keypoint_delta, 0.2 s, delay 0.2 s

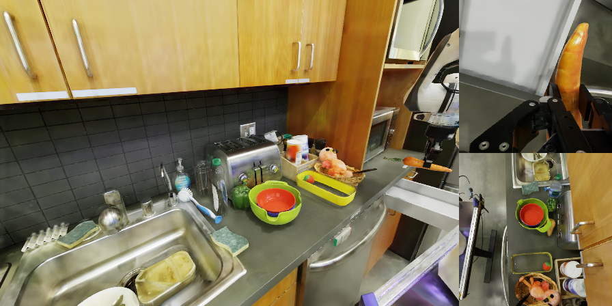R 801 355 704, -3 100 3, -63 1 -78, 23. Camera 630, -2 35 94, 100 6 0

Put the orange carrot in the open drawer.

R561526518487500477518499511
